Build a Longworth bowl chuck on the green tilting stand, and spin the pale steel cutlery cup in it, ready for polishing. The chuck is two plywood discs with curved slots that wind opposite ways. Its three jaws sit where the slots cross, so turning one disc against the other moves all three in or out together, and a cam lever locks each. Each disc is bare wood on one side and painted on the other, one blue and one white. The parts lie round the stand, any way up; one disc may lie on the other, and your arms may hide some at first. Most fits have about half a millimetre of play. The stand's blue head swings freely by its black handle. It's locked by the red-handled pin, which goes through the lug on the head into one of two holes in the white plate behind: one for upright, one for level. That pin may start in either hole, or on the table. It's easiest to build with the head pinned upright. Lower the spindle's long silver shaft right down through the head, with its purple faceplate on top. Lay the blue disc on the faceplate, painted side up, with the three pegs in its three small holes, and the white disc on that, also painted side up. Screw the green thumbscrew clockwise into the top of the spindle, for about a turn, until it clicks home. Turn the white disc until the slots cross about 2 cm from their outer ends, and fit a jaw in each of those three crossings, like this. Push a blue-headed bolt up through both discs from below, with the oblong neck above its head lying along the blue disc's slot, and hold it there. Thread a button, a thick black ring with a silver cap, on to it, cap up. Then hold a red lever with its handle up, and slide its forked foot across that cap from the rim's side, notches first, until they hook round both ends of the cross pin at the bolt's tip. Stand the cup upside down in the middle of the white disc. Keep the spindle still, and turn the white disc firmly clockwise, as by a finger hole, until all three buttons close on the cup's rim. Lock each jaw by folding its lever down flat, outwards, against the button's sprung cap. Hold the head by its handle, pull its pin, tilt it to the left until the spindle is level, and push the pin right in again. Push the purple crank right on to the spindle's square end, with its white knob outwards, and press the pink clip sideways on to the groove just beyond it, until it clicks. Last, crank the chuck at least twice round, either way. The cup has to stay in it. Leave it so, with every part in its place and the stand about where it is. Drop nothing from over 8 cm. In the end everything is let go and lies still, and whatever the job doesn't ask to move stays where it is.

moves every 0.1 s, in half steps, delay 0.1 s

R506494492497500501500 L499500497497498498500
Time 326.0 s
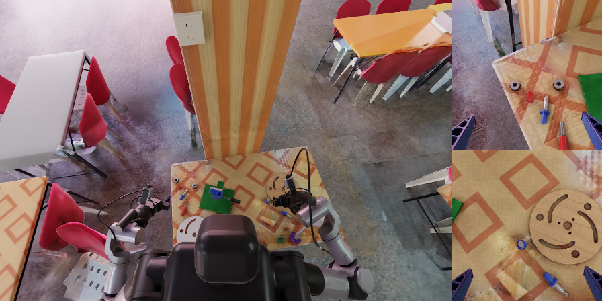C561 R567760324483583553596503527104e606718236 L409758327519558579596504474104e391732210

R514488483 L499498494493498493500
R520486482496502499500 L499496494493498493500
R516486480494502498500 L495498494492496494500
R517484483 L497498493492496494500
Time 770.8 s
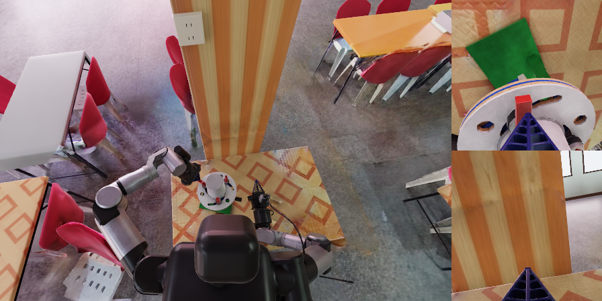C561 R537775352491488599598516511000e588736257 L457762345523597510554479581000e395679293

R514494512497506501500
R514496512497506501500
R519496515498508503500
R522492518497510505500
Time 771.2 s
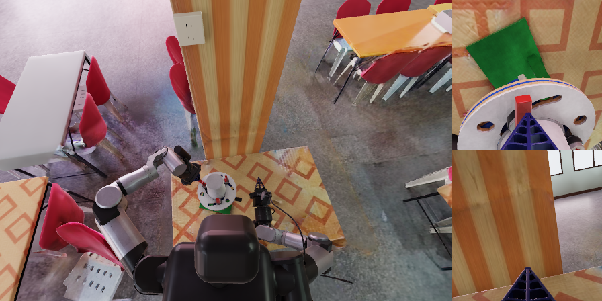C561 R541774354496491599598518505000e588736258 L457762345523597510554479581000e395679293

R522492518497510505500
R522492518498510503500
R522494518496510502500
R519492515498508503500
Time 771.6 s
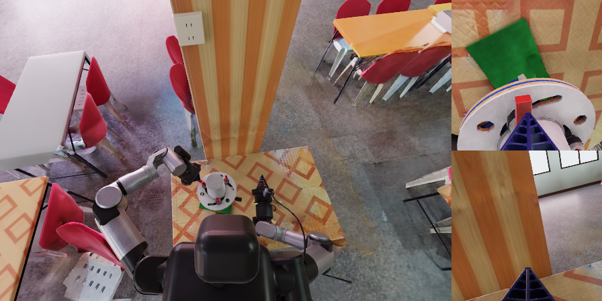C561 R546774358504494600598520497000e589735259 L457762345523597510554479581000e395679293

R520492516497508505500
R523496516497510505500
R523492516497512505500
R523494516495512504500
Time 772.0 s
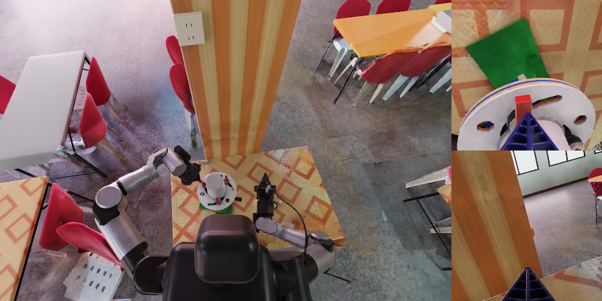C561 R551773361512497599597523489000e589735260 L457762345523597510554479581000e395679293

R520492516497510505500
R519494515497510505500
R521494515495510507500
R521494515494512508500
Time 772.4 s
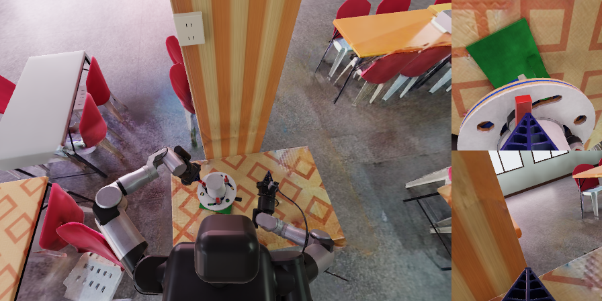C561 R556772364519501598595527481000e589735261 L457762345523597510554479581000e395679293

R524494514495512507500
R521492515495512507500
R518494513495512507500
R518494513493512510500
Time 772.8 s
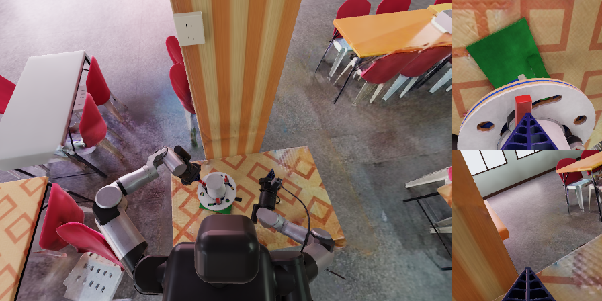C561 R561771367528506596591530471000e588734262 L457762345523597510554479581000e395679293

R523498513490514510500
R524492514492514512500
R516494511494512508500
R518496510492516512500
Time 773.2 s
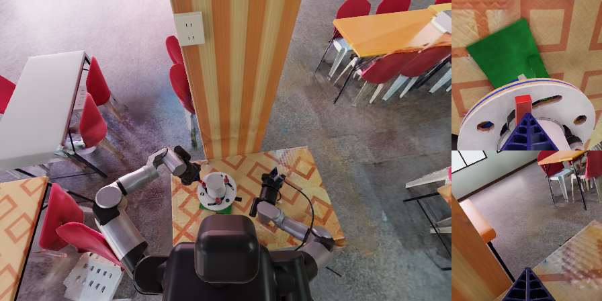C561 R567772369539516591584535458000e588733265 L457762345523597510554479581000e395679293

R522500510487520518500
R514494512491514513500
R504496508490514515500
R505504503484520520500
